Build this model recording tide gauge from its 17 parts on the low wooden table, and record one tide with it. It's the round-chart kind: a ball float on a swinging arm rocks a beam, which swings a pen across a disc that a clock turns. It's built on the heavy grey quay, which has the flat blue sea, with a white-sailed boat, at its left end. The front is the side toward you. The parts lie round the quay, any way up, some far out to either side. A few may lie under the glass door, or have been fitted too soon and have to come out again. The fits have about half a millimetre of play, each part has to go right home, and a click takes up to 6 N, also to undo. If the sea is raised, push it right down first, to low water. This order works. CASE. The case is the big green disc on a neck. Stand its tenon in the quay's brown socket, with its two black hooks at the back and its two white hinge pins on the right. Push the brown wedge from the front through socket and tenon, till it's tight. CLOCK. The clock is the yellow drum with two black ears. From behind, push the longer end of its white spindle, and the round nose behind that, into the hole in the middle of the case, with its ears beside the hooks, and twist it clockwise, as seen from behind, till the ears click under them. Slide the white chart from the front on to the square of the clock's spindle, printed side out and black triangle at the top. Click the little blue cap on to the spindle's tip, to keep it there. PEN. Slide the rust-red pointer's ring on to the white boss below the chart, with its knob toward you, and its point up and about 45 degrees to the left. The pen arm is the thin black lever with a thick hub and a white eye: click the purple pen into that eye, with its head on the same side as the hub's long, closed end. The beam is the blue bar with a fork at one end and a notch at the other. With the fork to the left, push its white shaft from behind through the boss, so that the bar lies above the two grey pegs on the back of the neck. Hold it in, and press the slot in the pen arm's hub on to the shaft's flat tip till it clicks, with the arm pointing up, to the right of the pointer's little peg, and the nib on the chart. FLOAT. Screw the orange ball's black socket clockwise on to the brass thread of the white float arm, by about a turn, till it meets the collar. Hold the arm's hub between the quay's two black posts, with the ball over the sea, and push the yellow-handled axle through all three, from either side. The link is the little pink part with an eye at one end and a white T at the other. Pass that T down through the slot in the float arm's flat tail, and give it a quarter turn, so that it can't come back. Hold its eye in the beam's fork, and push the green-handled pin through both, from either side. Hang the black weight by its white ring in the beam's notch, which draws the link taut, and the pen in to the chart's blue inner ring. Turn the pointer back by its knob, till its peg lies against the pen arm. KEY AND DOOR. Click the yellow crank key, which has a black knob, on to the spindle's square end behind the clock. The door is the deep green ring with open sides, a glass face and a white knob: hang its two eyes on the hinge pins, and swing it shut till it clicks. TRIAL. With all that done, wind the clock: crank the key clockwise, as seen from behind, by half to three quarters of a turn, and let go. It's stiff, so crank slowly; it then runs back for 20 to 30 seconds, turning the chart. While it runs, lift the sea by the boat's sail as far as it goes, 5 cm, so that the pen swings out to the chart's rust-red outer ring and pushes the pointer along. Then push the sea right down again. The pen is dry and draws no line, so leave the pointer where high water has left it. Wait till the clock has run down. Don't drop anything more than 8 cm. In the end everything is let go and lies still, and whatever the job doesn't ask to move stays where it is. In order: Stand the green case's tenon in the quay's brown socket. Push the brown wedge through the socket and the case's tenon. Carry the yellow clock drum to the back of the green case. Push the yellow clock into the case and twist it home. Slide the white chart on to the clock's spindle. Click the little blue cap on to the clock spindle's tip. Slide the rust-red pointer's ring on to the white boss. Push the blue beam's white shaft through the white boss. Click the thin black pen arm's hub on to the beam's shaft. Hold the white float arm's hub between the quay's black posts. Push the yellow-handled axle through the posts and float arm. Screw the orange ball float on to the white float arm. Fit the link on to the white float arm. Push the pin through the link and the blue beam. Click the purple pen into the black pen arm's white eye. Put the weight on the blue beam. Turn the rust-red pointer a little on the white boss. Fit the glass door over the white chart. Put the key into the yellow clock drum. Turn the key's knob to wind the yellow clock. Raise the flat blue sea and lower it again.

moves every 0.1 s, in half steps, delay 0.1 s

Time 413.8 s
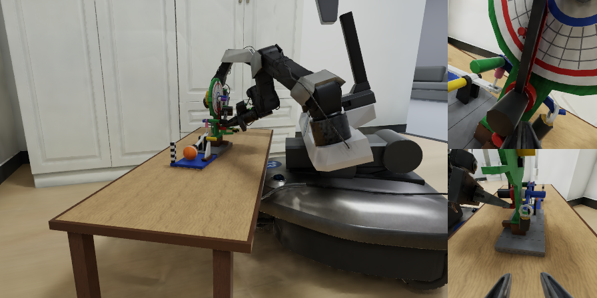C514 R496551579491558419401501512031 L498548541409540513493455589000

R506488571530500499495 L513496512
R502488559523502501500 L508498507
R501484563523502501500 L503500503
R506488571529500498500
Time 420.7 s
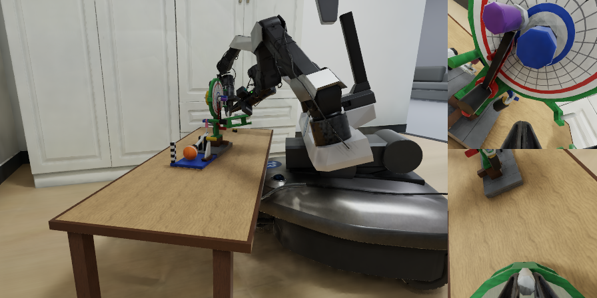C514 R507547607501590457419527553014 L507533547428551546493428569000

R524486488493534480490 L509462504526510484500
R526486489494534478490 L509462506527510481500
R524486488494532478490 L509462506530510480500
R524486488494532478490 L507464505530510480500
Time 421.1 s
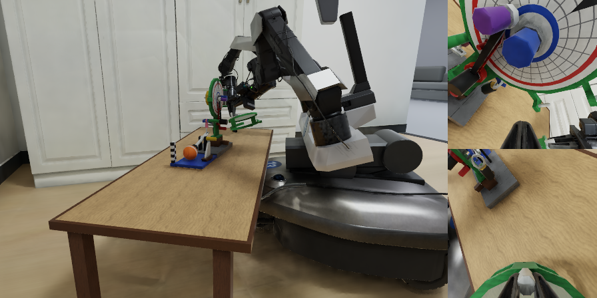C514 R512547604505587451439542568014 L510527549439551561489418556000

R524488488494532478490 L507470503527512481500
R524486488493532475490 L507474503527512481500
R524486488493532475490 L507476503530510480500
R524486488495532474490 L507480503528510479500
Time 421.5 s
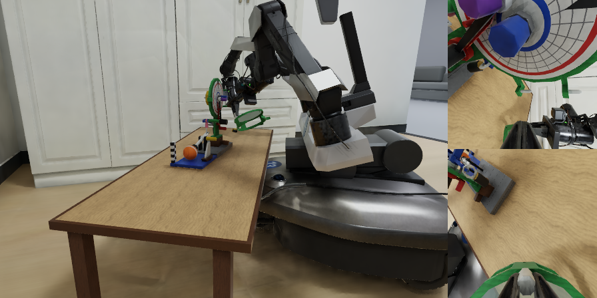C514 R516547600507583445463554576014 L514521551454545577480411540000

R527488487495532474490 L509484504527510481500
R522486487495532474490 L509488504527510481500
R522484487495532474490 L511494504526512478500
R522484489495532474490 L502502501513506488500
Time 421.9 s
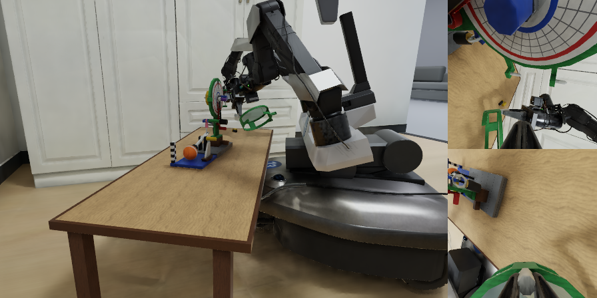C514 R521547597510579439492561578014 L517517553467533589469408523000

R524484488496530473490 L495508496
R522484487496530473490 L497506497
R520482487496530473490 L497504497
R522482487496530473490 L497504497
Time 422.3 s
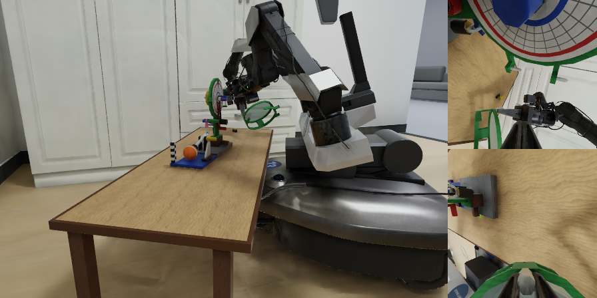C514 R525546593512574434520563575014 L518517553470531590467408521000

R520482488496530473490 L497504497
R520482488495530470490 L496504499
R520482488495528470490 L496502499
R513486494498516484490
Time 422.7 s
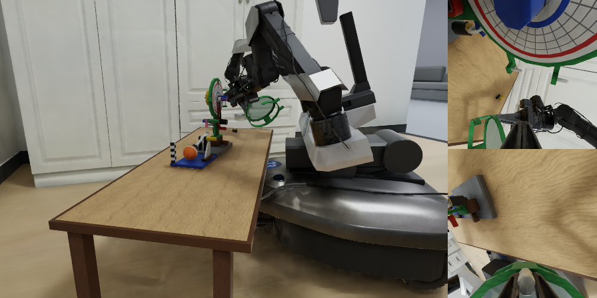C514 R529545590513570429547558566014 L518517553470531590467408521000

R513486494498516484490
R511486494499520482490
R511486494499518482490
R510486496499516482490
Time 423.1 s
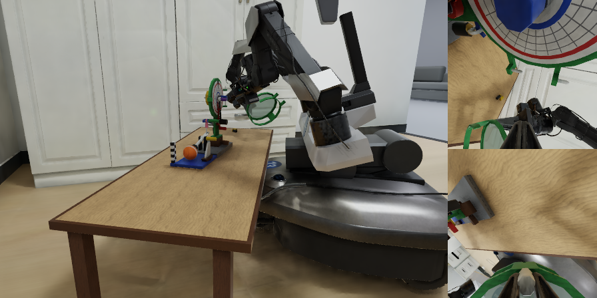C514 R531544588514566427562552559014 L517517553470531590467408521000

R510484496499518482490
R512484492497518480490
R509486495499514487490
R504488500500506496490
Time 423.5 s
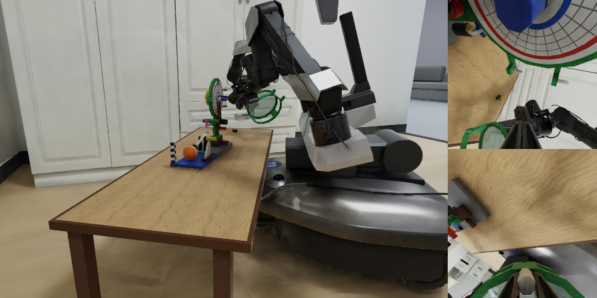C514 R533543587515564424574544551014 L517517553470531590467408521000

R501490503
R498490506
R499490504
R499490504
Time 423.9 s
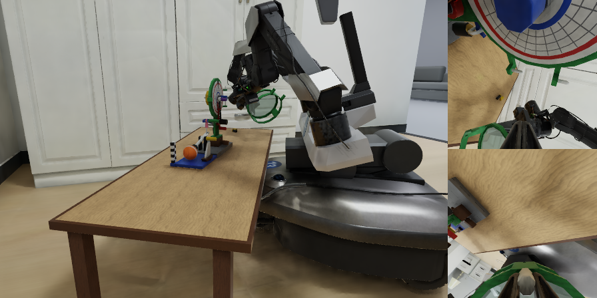C514 R534543586515563424575543550014 L517517553470531590467408521000

R499492504
R499494504
hold
hold
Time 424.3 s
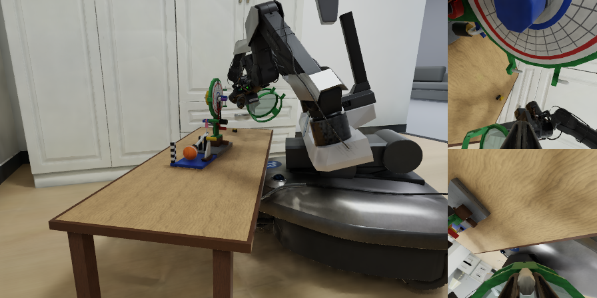C514 R534542587514563424575543550014 L517517553470531590467408521000

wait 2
R507496494499510487490
R513494488498522473490
R517490483496526468490
R520490482494524467490
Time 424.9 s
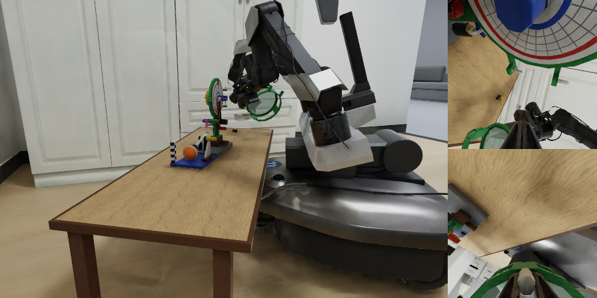C514 R535541586514561422584534542014 L517517553470531590467408521000

R519490484496524466490
R519490484496524466490
R517490483496522466490
R517490483494522465490
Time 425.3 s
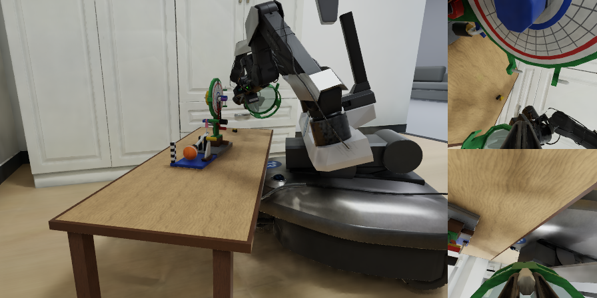C514 R538539583514556418596514526014 L517517553470531590467408521000

R517490483494522465490
R519490484495522464490
R517488485497522464490
R517488485494522465490
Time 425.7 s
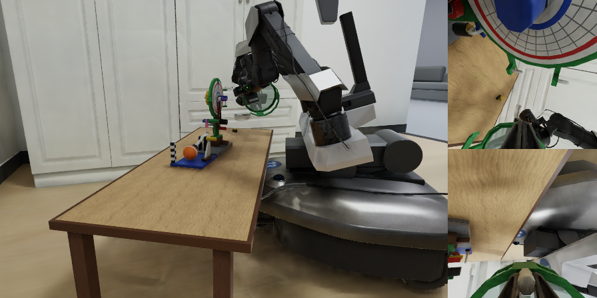C514 R541537580513551415599491510014 L517517553470531590467408521000

R517488485494520465490
R517488485495520464490
R515488484495520464490
R515488484495520464490
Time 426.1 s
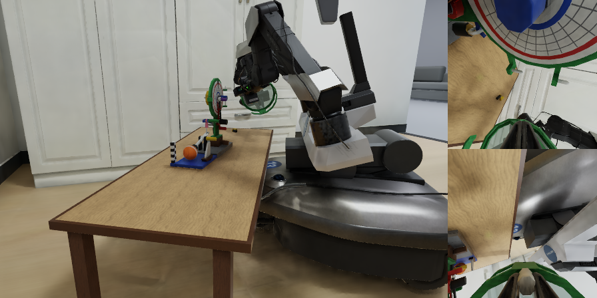C514 R544534577512545412594467496014 L517517553470531590467408521000

R515488484495518464490
R514488486495518464490
R514488486495518464490
R514488486495518464490
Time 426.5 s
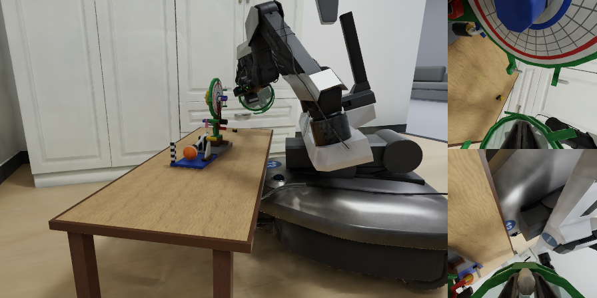C514 R546532574511540409581444485014 L517517553470531590467408521000

R514486486495518464490
R512486486495518464490
R512486487495518464490
R512486487495516464490
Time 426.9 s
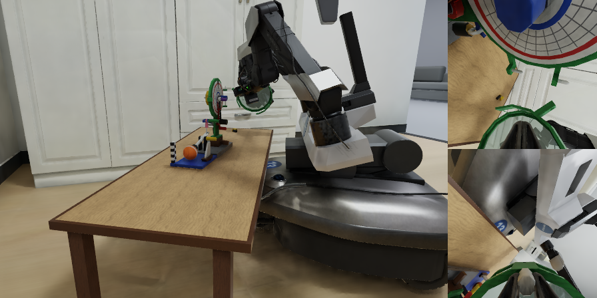C514 R548529572508535407561424477014 L517517553470531590467408521000

R512486487495516464490
R512486487495516464490
R509484484493514465490
R508480480490514466490
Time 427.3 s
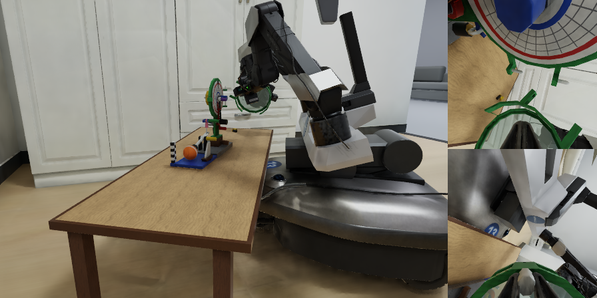C514 R550526570506530405537411474014 L517517553470531590467408521000

R501468466481514471490
R494456455475514475490
R491454453474512479490
R493460458476510484490
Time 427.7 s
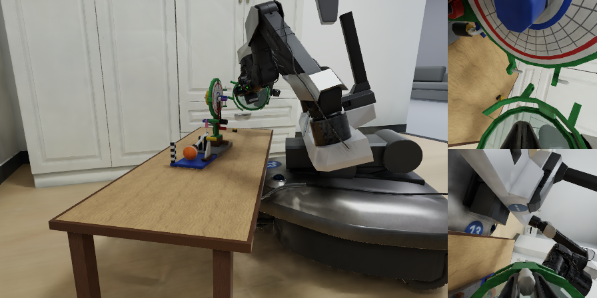C514 R548519564497517402517403482014 L517517553470531590467408521000

R494466465481508488490
R500478474488504491490
R498484478490502492490
R497484481490504492490
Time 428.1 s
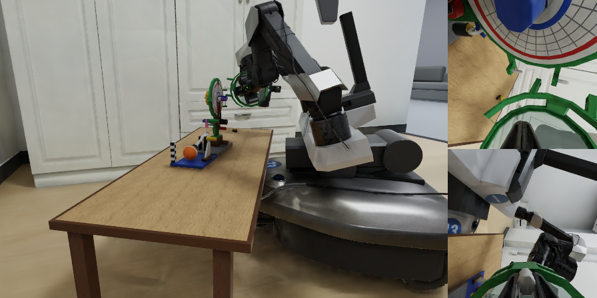C514 R546513558491507401508401492014 L517517553470531590467408521000

R497486481490502492490
R498490484492502493490
R500492485494502493490
R503494488496502494490
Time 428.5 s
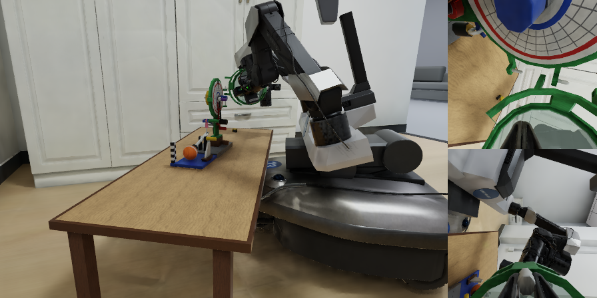C514 R544510556487502401504400497014 L517517553470531590467408521000

R502500490495500496490
R498506488495502496490
R500510489496502494490
R505506493498498495490
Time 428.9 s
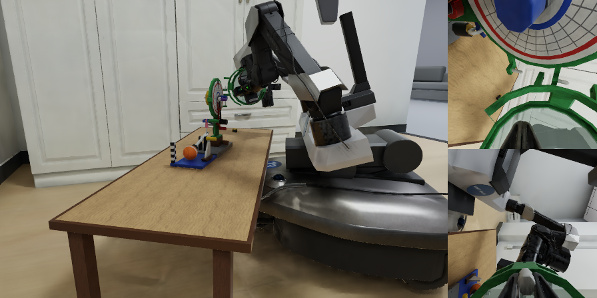C514 R543510554485500401502400500014 L517517553470531590467408521000

R504502495
R503502497
R503502497
hold
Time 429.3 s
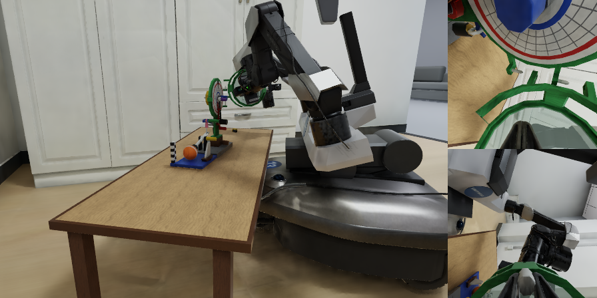C514 R544511553485500401499400500014 L517517553470531590467408521000

hold
hold
hold
R500506500
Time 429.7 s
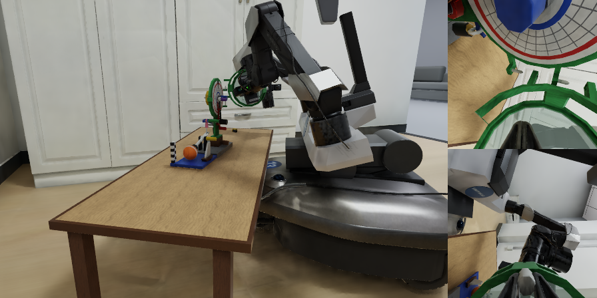C514 R544511553485500401499400500014 L517517553470531590467408521000

R500512500
R501510498
R499512497
R499514497
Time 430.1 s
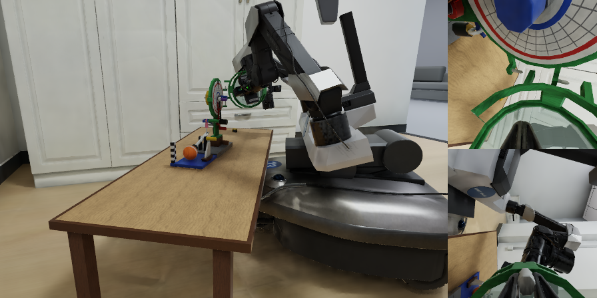C514 R544512553486500401500400500014 L517517553470531590467408521000

R499512497
R500506500
hold
hold
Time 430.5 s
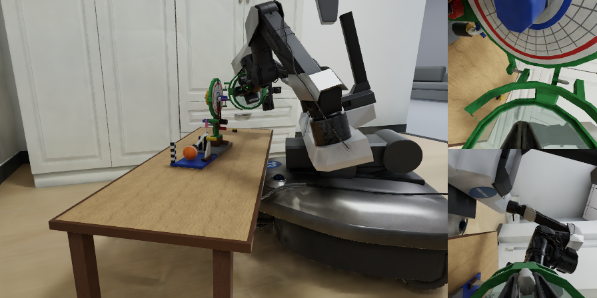C514 R544514553486500401499400501014 L517517553470531590467408521000

hold
R497500501499500502490
R497500503
R499500504
hold
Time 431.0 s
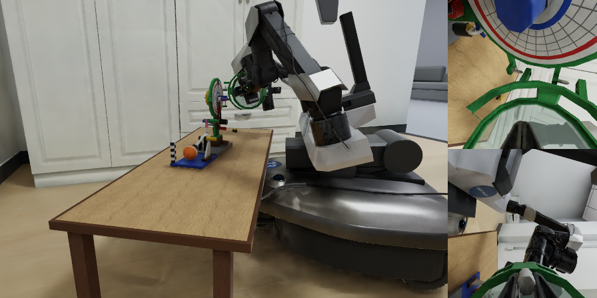C514 R544514553486499401500400501014 L517517553470531590467408521000

hold
hold
hold
hold
